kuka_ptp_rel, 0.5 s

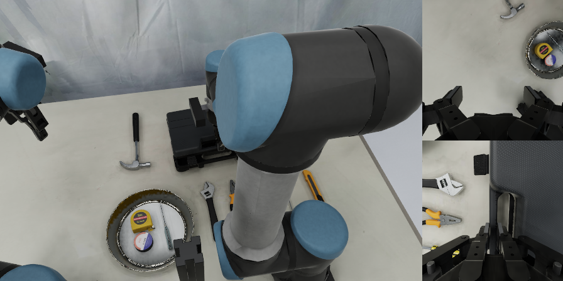R joints -184 -88 135 -132 -90 -95, 366 -173 93, -10 0 -99, 99 1 -10, 10. L joints -205 -116 116 -88 -90 18, 328 272 336, -3 1 -100, -68 -73 1, 85. Camera -200 -3 883, 59 -15 -80, -23 -97 1

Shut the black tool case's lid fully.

R: PTP_REL {A1 -0.08, A2 1.72, A3 1.03, A4 -3.49, A5 0.09, A6 -0.36}
R: GRIP(0.0)
